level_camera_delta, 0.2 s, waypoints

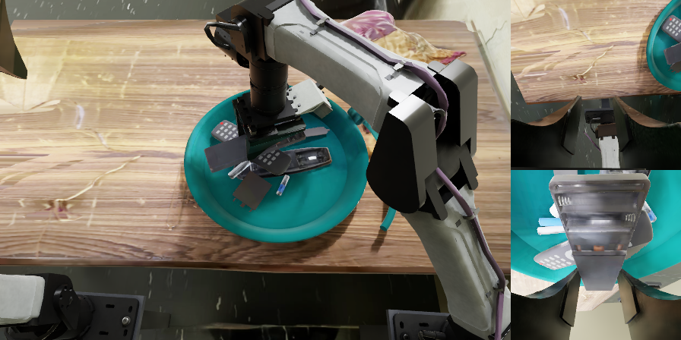R -23 517 306, 0 99 -14, 31 -13 -94, 51. L -323 292 289, 4 90 43, 99 1 -11, 44. Camera 599, -2 90 44, 100 2 0

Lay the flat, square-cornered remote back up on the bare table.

R513462494502497503458 L528516508498509503494
